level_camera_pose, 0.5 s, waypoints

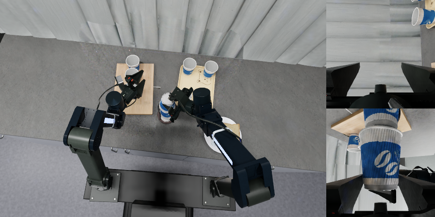R 31 753 301, -74 49 46, -53 0 -85, 60. L -86 747 412, 56 0 83, 1 100 -1, 82. Camera 1002, 1 94 33, 100 -1 0
R508688325426549546447500415060 L478687353556500583501600499082

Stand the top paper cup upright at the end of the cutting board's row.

R514684338423523559439448440058 L478687353556500583501600499084
